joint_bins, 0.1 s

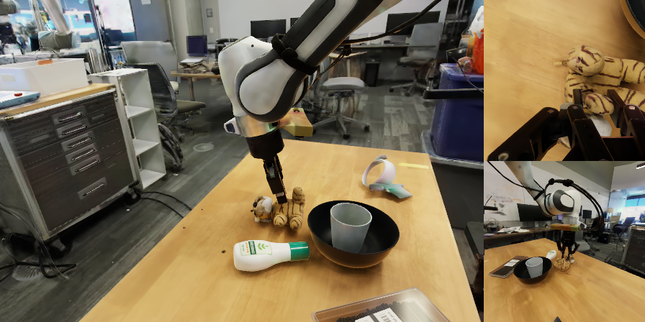R joints -4 39 -5 -95 -6 122 -27, 610 -116 71, -24 -10 -97, -38 92 0, 27. Camera 425 440 433, 41 -81 -42, -90 -43 -5

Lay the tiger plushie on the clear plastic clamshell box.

128 124 128 128 128 124 127 1
